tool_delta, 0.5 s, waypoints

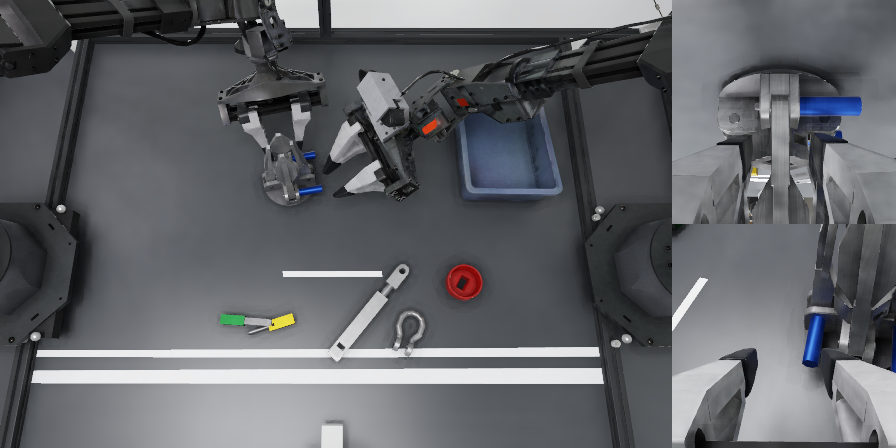R -8 646 263, -79 48 -38, -38 10 92, 36. L -86 657 316, 13 78 -61, 98 0 20, 34. Camera 704, -1 96 29, 100 1 0

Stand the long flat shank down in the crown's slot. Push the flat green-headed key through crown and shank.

R485426499516479482499 L494503451498501500501
